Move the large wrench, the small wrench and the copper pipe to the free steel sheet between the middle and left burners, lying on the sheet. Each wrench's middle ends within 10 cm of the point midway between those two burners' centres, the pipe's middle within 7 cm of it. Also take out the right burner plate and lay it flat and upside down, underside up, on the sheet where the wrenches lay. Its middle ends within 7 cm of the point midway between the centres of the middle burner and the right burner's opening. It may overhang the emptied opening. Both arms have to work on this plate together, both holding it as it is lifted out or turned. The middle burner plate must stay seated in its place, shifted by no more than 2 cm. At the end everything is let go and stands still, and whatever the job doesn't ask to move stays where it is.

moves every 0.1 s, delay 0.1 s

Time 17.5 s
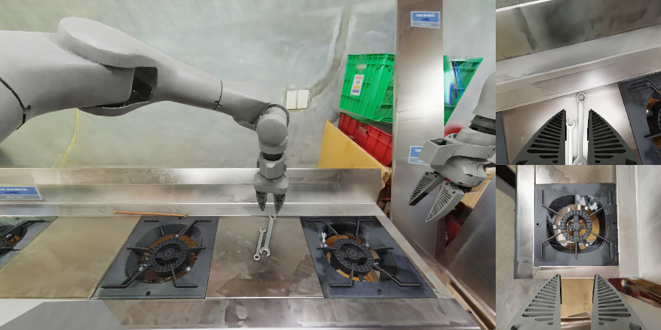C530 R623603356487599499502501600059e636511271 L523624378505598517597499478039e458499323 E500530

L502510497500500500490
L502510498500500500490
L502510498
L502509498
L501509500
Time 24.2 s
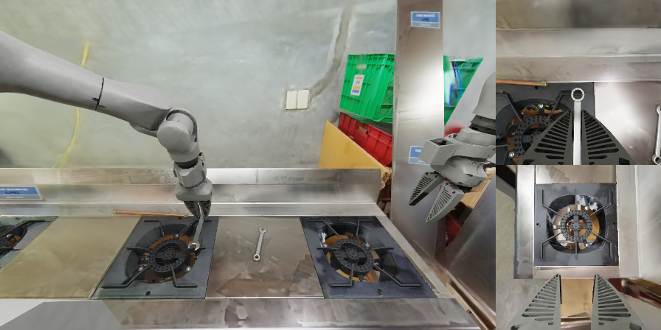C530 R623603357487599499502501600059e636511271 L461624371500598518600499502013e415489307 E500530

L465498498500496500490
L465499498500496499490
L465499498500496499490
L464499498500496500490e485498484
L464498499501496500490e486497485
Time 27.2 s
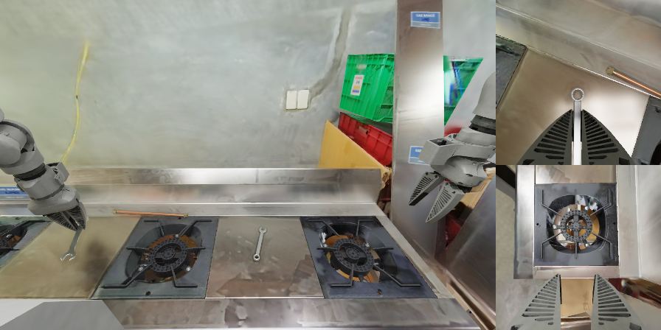C530 R623603357487599499502501600059e636511271 L366629363495598517592498539013e391499285 E500530

L498512500
L498510501
L498506501
L498505501
L499506501
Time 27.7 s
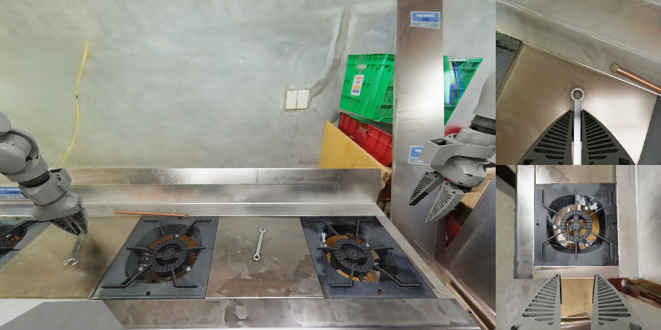C530 R623603357487599499502501600059e636511271 L366634363494598517592499539013e391501287 E500530

L499508501
L499508501
L499505501500500501514
L498502501500500501511
L500501501500500500509
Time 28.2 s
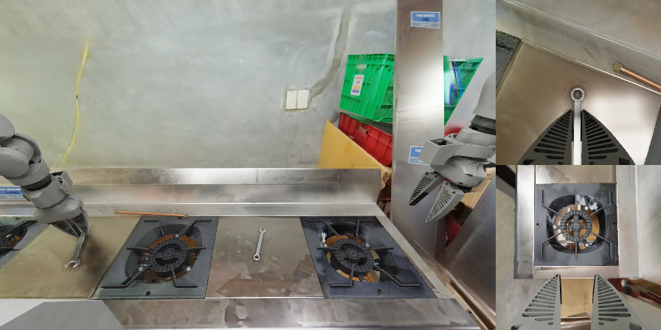C530 R623603357487599499502501600059e636511271 L365636363493598517592499539021e392502288 E500530

L502501501
hold
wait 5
L500486500498500499505
L500472500496500498505
L506469502496501499506
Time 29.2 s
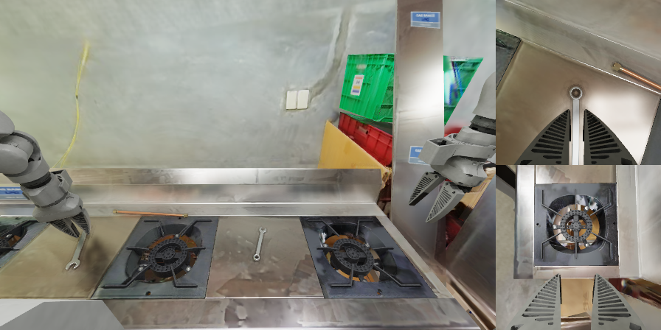C530 R623603357487599499502501600059e636511271 L365632363495599514592499540025e392500288 E500530

L512475502497502499505
L520483501499503500500
L525489501499503500500
L532494502500504500500
L532497503500505500500
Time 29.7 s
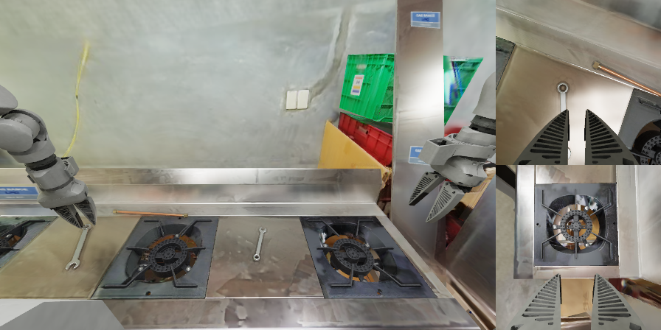C530 R623603356487599499502501600059e636511271 L376624364496599511594499535028e394496289 E500530

L535498503501505500500
L535499502501504501500
L536499502501504500500
L535499502501504500500
L534499501500505500500
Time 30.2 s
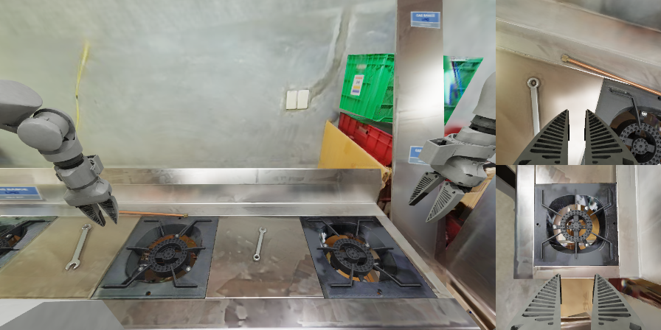C530 R623603356487599499502501600059e636511271 L394624365497599513596499528028e394493287 E500530

L535499502500505500500
L535499502501505501500
L535500501500505501500
L536499501500504500500
L534500500500504500500
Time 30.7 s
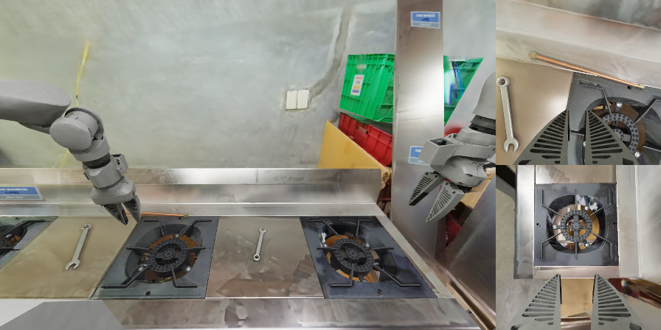C530 R623603356487599499502501600059e636511271 L412623366499599513598499521028e396491289 E500530

L535501499500505500500
L535501499500505501500
L535502498500505501500
L535502498501505501500
L534502498500505501500
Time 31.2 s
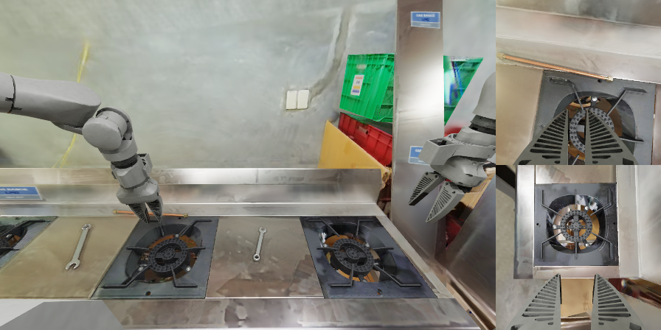C530 R623603357487599499502501600059e636511271 L430623366499599515599499513028e401489294 E500530

L535502497500505500500
L534503497500505500500
L534503496500504501500
L534503496500504501500
L535503496500505501500
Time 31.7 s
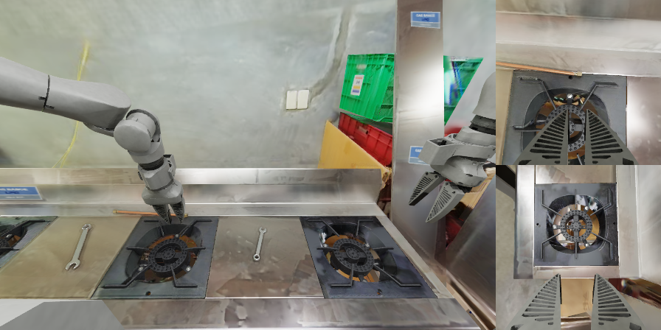C530 R623603357487599499502501600059e636511271 L448623365501599516600498506028e407487300 E500530

L534503495500505501500
L534503495500505500500
L534503494500505500500
L534503494500505501500e523495514
L534504494500505501500e525495514
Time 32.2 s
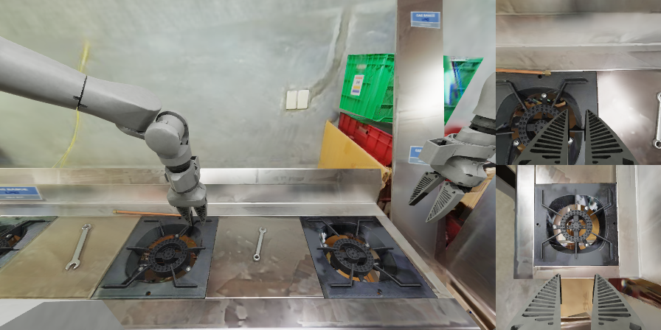C530 R623603357487599499502501600059e636511271 L464624364502599516600498499028e415486306 E500530

L535503495500505500500
L535503494500504500500
L535504493500504501500
L534505493500505501500
L534505493500505501500
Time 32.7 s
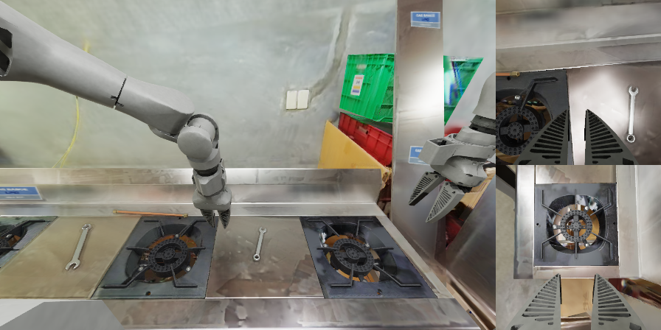C530 R623603357487599499502501600059e636511271 L484625361503599517600498490028e427485312 E500530

L533504494500505501500
L533503495501505500500
L533504496501504500500
L531504495500504501500
L519503497
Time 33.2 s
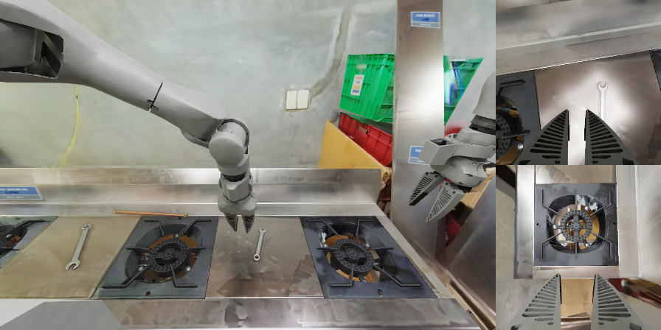C530 R623603357487599499502501600059e636511271 L502626359505598517598498483028e438487316 E500530

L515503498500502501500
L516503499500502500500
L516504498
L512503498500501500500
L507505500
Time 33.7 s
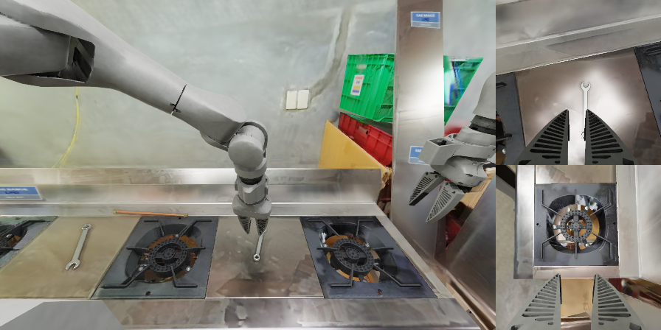C530 R623603357487599499502501600059e636511271 L510627357505598517598498480028e444489319 E500530

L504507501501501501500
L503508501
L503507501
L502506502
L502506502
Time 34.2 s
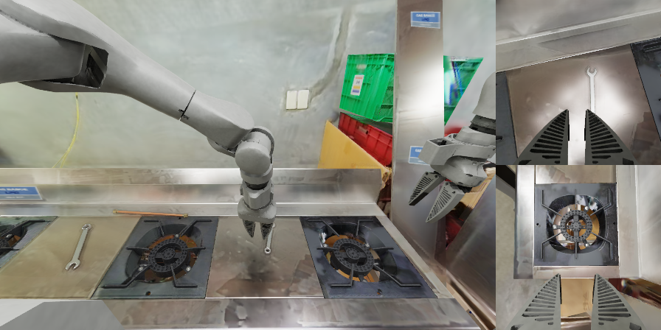C530 R623603357487599499502501600059e636511271 L512630357505598517598499479028e447490320 E500530

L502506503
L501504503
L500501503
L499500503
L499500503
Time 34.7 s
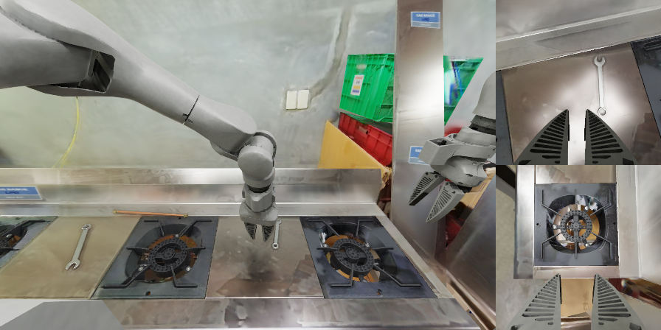C530 R623603357487599499502501600059e636511271 L513632357505598517598499479028e449492320 E500530

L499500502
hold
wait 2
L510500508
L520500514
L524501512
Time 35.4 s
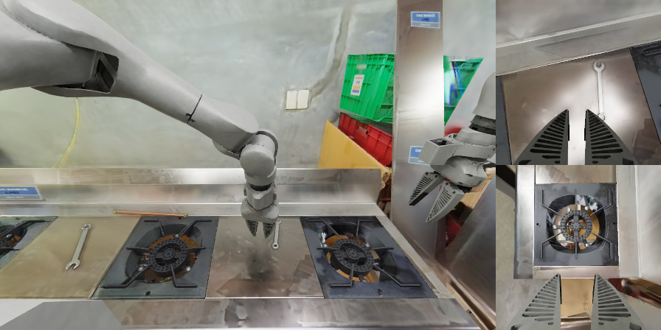C530 R623603357487599499502501600059e636511271 L516631361505598519598499479028e451493321 E500530

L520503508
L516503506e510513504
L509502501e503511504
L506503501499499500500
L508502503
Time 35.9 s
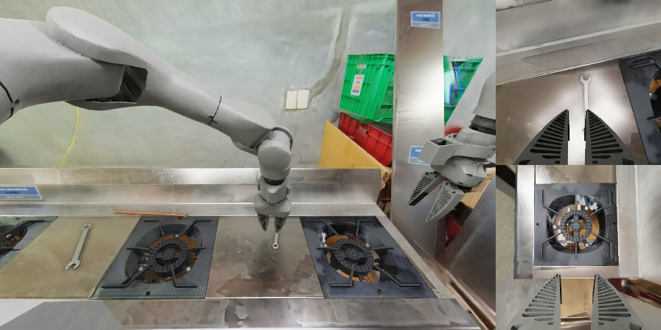C530 R623603357487599499502501600059e636511271 L523632365505598518598499480028e457497322 E500530

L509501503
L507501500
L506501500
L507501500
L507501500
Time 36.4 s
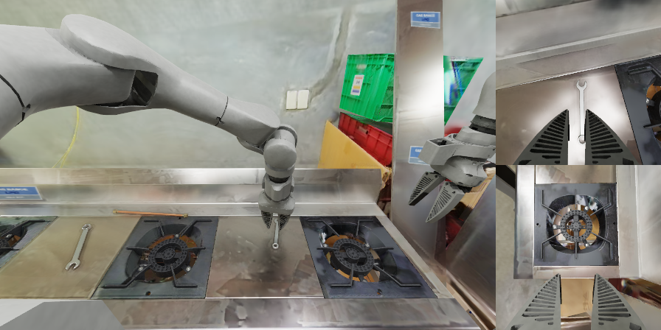C530 R623603357487599499502501600059e636511271 L526632368505598519598499480028e460499322 E500530

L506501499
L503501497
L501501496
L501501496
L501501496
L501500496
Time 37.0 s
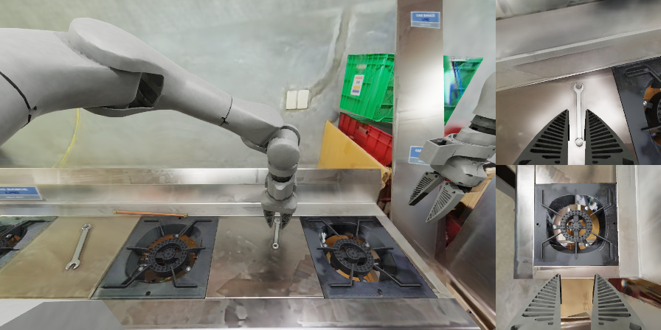C530 R623603357487599499502501600059e636511271 L528632368505598518598499480028e461499322 E500530

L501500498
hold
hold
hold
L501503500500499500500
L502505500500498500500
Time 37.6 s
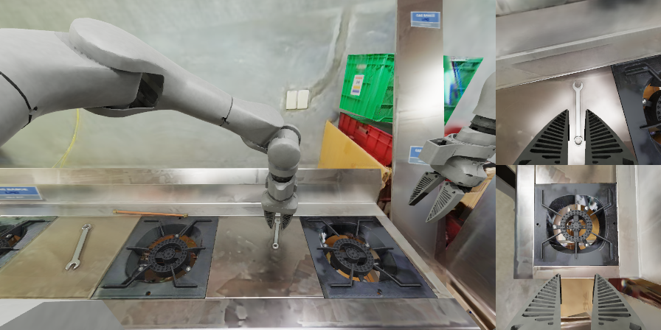C530 R623603357487599499502501600059e636511271 L528632367505598518598499480028e462500322 E500530

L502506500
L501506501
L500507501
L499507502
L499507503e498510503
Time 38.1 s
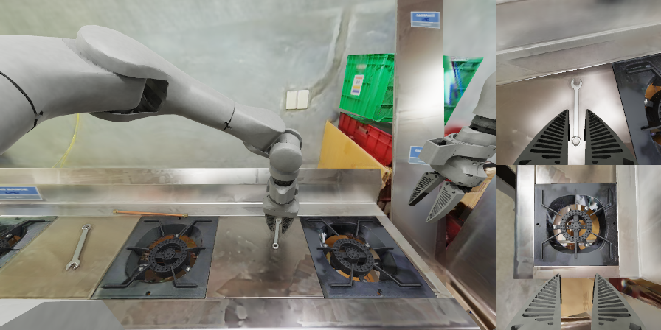C530 R623603357487599499502501600059e636511271 L529635367504598517598499482028e462502323 E500530

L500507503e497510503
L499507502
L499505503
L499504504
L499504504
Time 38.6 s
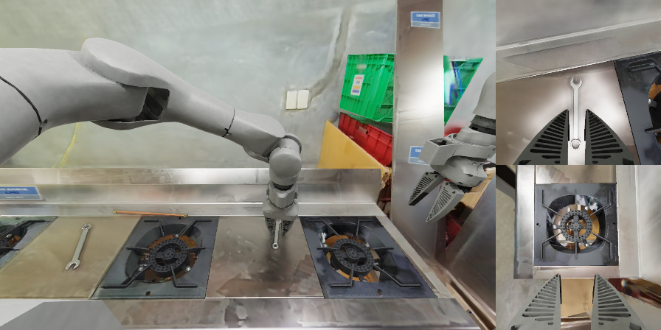C530 R623603357487599499502501600059e636511271 L529637366504598517598499482028e462504323 E500530

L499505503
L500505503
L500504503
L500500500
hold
